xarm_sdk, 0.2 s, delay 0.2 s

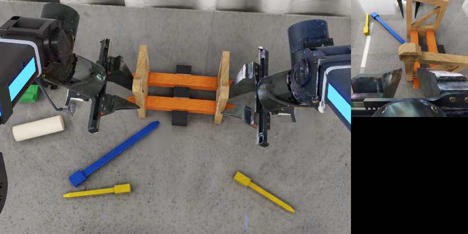R 466 -82 87, 5 70 -71, 100 -7 1, 29. L 475 81 85, -5 -70 -71, -100 7 0, 30. Camera 163 2 834, 35 1 -94, 2 -100 0
right.set_servo_cartesian([465.5, -81.8, 87.3, 179.4, -44.6, 86.5])
right.set_gripper_position(292)
left.set_servo_cartesian([475.4, 80.6, 85.2, 179.8, -44.7, -93.6])
left.set_gripper_position(299)

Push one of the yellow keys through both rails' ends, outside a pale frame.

right.set_servo_cartesian([464.3, -96.9, 115.2, 179.5, -44.6, 86.1])
right.set_gripper_position(298)
left.set_servo_cartesian([476.4, 96.3, 112.7, 179.8, -44.6, -93.6])
left.set_gripper_position(298)
